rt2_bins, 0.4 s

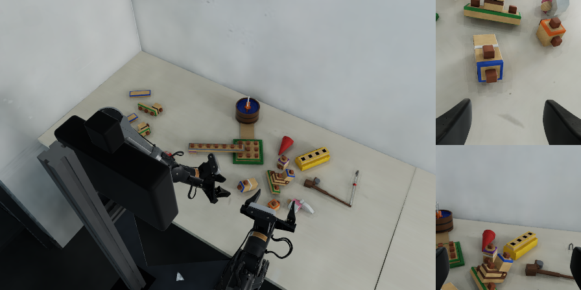R 186 -273 226, 99 12 -5, 13 -99 5, 98. L 216 -76 84, 49 -57 -66, -70 -71 8, 57. Camera -346 -411 1176, 51 33 -79, 53 -85 -1

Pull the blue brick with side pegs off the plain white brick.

0 128 128 128 128 128 128 0 134 123 117 121 99 155 107
